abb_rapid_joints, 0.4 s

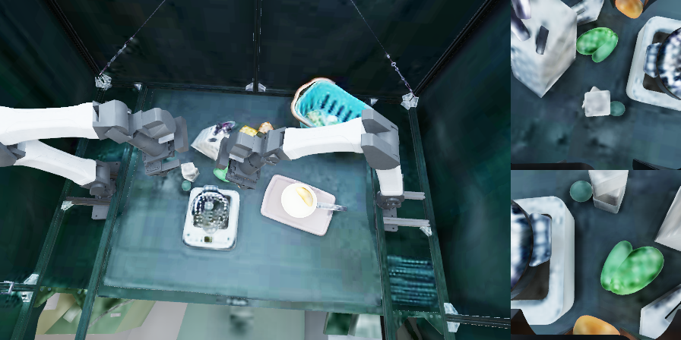R joints -4 118 87 -31 -7 0, 36 3 42, -7 49 -87, 99 -7 -11, 49. L joints 8 69 59 -61 1 2, 49 251 135, 7 -33 -94, -98 -20 0, 74. Camera -307 -27 945, 39 0 -92, 4 -100 2
T_ROB_R: MoveAbsJ [-3.9,117.9,87.5,-30.9,-7.1,0.3], vmax, fine, tool0;
T_ROB_R: g_MoveTo 48.9;
T_ROB_L: MoveAbsJ [8.3,68.5,59.0,-61.1,0.6,1.6], vmax, fine, tool0;
T_ROB_L: g_MoveTo 73.8;

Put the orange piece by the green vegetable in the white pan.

T_ROB_R: MoveAbsJ [-2.7,98.4,71.2,-42.5,-21.4,-28.3], vmax, fine, tool0;
T_ROB_R: g_MoveTo 36.5;
T_ROB_L: g_MoveTo 74.0;
